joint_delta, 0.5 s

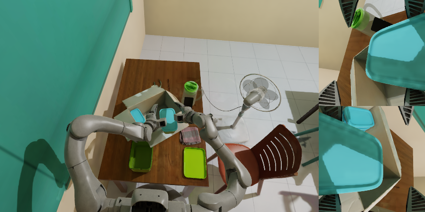R joints -10 -51 -32 -118 -20 -28 67, 650 -111 301, 59 41 -69, 72 13 69, 119. L joints -75 27 131 -124 -96 36 43, 623 12 303, 79 -19 -59, -62 -25 -75, 119. Camera -80 -32 1420, 57 3 -82, 7 -100 1

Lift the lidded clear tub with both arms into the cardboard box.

R636575388667515573474501 L513518520589571477402501
